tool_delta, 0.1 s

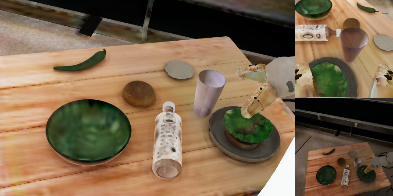R 310 604 720, -77 63 8, 9 -2 100, 139. Camera 704, 9 67 74, 99 -13 0

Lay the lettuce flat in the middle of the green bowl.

R458453485506490498501
